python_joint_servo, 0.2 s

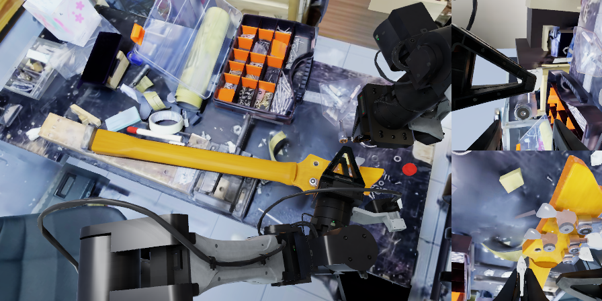R joints 27 115 109 -82 -13 108, 329 -99 173, -6 22 -97, -99 -17 3, 5. L joints -73 113 57 42 -65 76, 281 -75 172, 99 -12 -10, -10 0 -99, 37. Camera 70 40 721, 32 16 -93, 20 -97 -10
right.servo_j([0.479, 1.999, 1.904, -1.434, -0.225, 1.886])
right.gripper.move(0.005)
left.servo_j([-1.267, 1.965, 0.993, 0.727, -1.131, 1.328])
left.gripper.move(0.037)

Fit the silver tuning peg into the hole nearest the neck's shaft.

right.gripper.move(0.000)
left.servo_j([-1.250, 1.968, 1.002, 0.731, -1.115, 1.339])
left.gripper.move(0.038)
